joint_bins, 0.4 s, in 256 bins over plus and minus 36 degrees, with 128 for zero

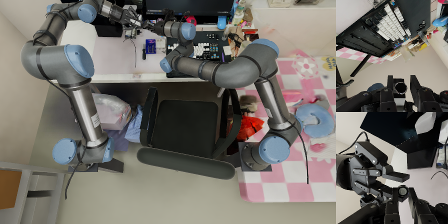R joints -44 -138 -73 11 102 56, 699 142 261, 49 81 -34, 26 -51 -82, 16. L joints -86 -127 -68 -91 30 -41, 715 163 259, -8 -88 -48, 83 -32 45, 24. Camera -144 1 1058, 37 1 -93, 0 -100 -1

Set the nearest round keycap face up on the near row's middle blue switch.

128 128 128 128 128 128 46 128 129 127 130 128 128 46
